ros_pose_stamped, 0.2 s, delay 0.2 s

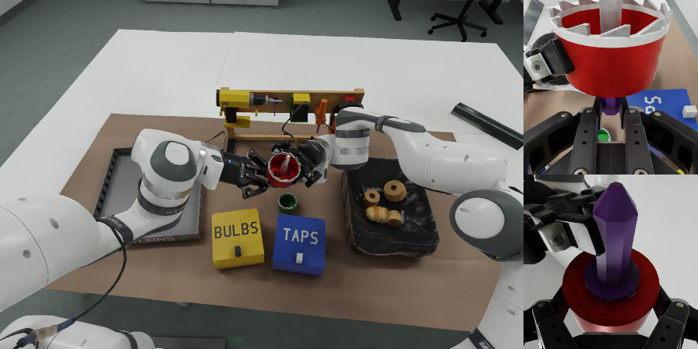R 410 -1 344, -73 48 49, -64 -73 -23, 78. L 421 17 276, 13 -87 -48, -98 -5 -18, 22. Camera 17 7 866, 58 7 -81, 10 -100 -1
right_pose: {position: {x: 0.4099, y: -0.0014, z: 0.3437}, orientation: {x: -0.501, y: 0.081, z: 0.785, w: 0.356}}
right_gripper: {position: 0.0783}
left_pose: {position: {x: 0.4214, y: 0.0175, z: 0.2761}, orientation: {x: 0.590, y: -0.626, z: 0.419, w: 0.293}}
left_gripper: {position: 0.0221}

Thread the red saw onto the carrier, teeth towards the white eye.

right_pose: {position: {x: 0.4103, y: -0.0041, z: 0.3436}, orientation: {x: -0.498, y: 0.076, z: 0.786, w: 0.358}}
right_gripper: {position: 0.0876}
left_pose: {position: {x: 0.4213, y: 0.0173, z: 0.2761}, orientation: {x: 0.589, y: -0.626, z: 0.419, w: 0.293}}
left_gripper: {position: 0.0000}
